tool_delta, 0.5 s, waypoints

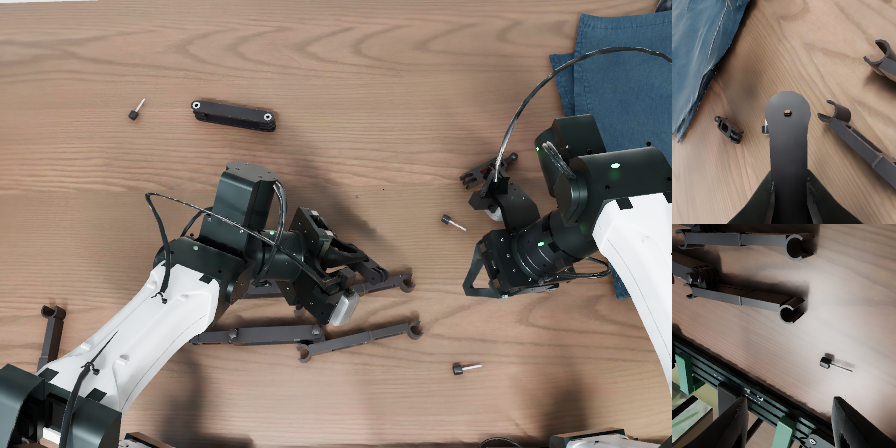R 158 744 189, -45 88 -15, 85 47 22, 39. L 7 777 232, 82 56 12, -38 68 -62, 13. Camera 907, -2 94 34, 100 2 0

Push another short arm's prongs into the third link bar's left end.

R500500500500500500500 L389557397481457446487
